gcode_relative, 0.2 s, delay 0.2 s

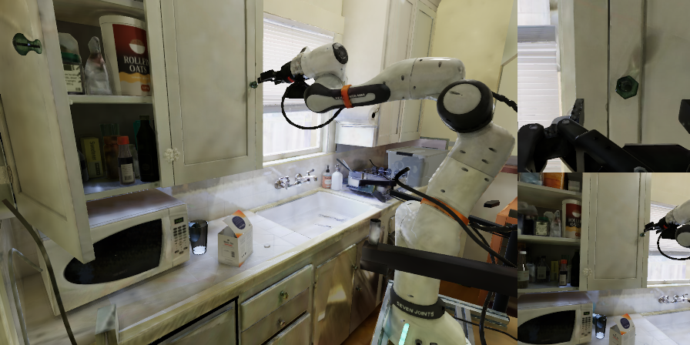R 604 -173 727, 95 -26 -19, 27 96 1, 88. Camera 1 806 632, 53 -81 -24, -84 -55 0

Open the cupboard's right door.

G4 P0
